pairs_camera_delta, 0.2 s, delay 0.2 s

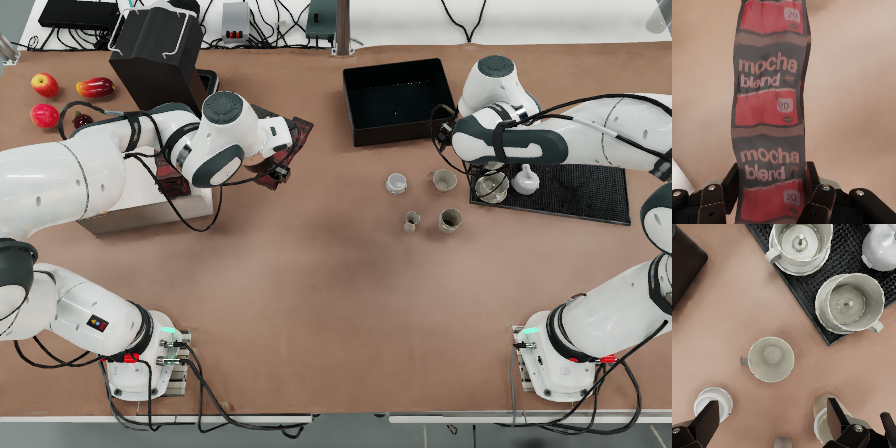R 319 -168 1179, 3 40 92, 72 62 -29, 89. L -164 -124 1105, 10 22 97, 89 41 -18, 57. Camera 1187, -1 -40 -92

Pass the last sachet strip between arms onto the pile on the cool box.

R: position x=+54 y=+14 z=+18 rotation rx=-0.1 ry=-2.7 rz=-3.7 grip=+1 | L: position x=-82 y=-16 z=-18 rotation rx=+0.5 ry=-5.2 rz=-14.6 grip=-40
